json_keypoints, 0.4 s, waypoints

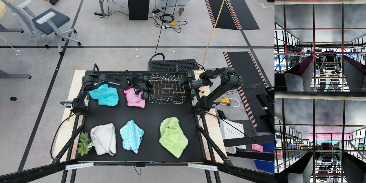R 183 -345 72, 0 91 -42, -100 0 0, 35. L 155 -102 76, 0 -88 -48, 100 -1 1, 35. Camera -247 14 910, 42 0 -91, 0 -100 0
{"right": {"points": [182.7, -454.1, 122.5, 210.6, -345.3, 72.3, 155.9, -345.0, 72.2]}, "left": {"points": [155.1, 4.0, 132.8, 182.1, -101.9, 76.1, 127.4, -101.3, 75.4]}}

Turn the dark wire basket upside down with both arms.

{"right": {"points": [183.7, -456.5, 122.4, 218.7, -348.2, 71.1, 149.7, -347.9, 71.2]}, "left": {"points": [154.5, 6.9, 133.7, 188.8, -98.4, 76.0, 119.5, -97.7, 75.2]}}
